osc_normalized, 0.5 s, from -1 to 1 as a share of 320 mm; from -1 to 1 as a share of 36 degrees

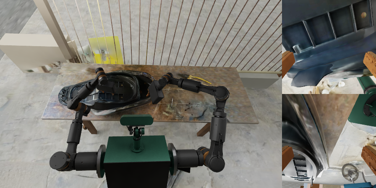R 431 -96 205, -5 38 -92, -98 -18 -2, 72. L 500 217 200, 8 -2 -100, -29 -96 0, 72. Camera -139 6 1196, 53 -4 -85, -3 -100 2

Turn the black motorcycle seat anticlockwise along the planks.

[-0.004, 0.000, 0.003, 0.002, 0.000, -0.001, -1.00, -0.001, 0.001, 0.000, 0.000, 0.006, 0.000, -0.98]
